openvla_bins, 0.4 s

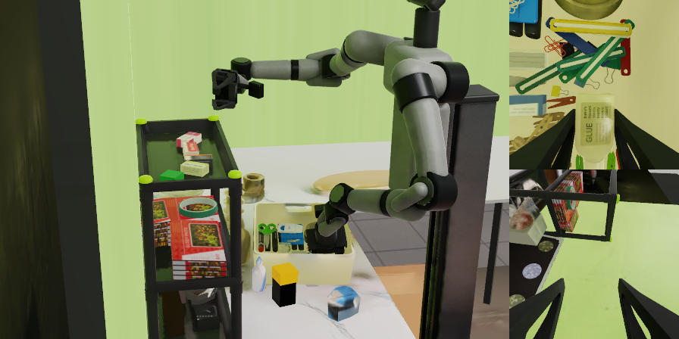R -103 -198 2138, -26 45 -86, 2 -88 -47, 58. L 198 236 2106, 11 65 75, 99 -12 -5, 39. Camera 1003, 0 -94 -35

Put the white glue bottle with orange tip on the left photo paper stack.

128 128 128 128 128 128 167 98 68 103 135 118 149 74
